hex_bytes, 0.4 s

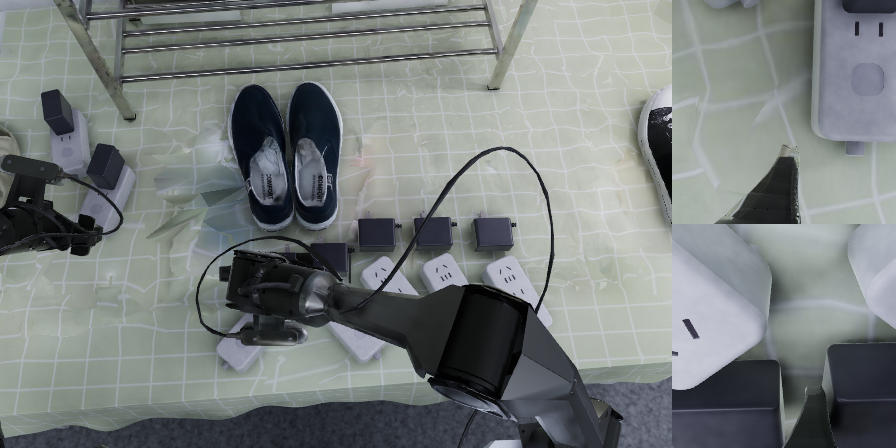R -89 817 270, -1 92 38, -100 -1 0, 56. L -388 782 328, 10 90 42, 97 0 -22, 74. Camera 854, 0 92 39, 100 0 0

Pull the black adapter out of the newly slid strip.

7FD8057FF7F87FE80278B80381481C800800800462
